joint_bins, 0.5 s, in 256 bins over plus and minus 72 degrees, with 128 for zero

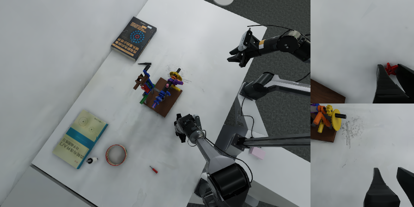R joints -16 45 -39 18 55 -27, 211 -303 202, 57 7 -82, 11 -99 -1, 33. L joints -36 108 -60 -2 47 105, 251 100 14, -1 1 -100, -60 80 1, 26. Camera 321 237 876, 13 -22 -97, -87 -49 0

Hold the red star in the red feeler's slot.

159 139 127 104 117 123 90 132 121 127 117 139 105 39
